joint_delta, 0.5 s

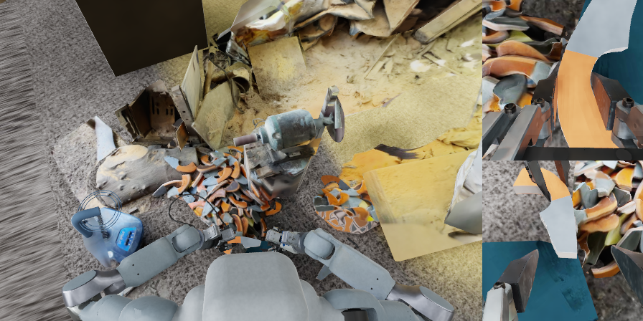R joints -63 35 -11 118 11 -30 -29, 306 -73 229, 25 58 -78, 95 -29 9, 68. L joints 38 -39 38 -104 -24 29 23, 327 38 171, 14 -57 -81, -97 -25 1, 30. Camera 0 11 1560, 45 -1 -89, -5 -100 -2

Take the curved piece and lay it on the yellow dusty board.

R532513476490480491467499 L468479519523523485540470
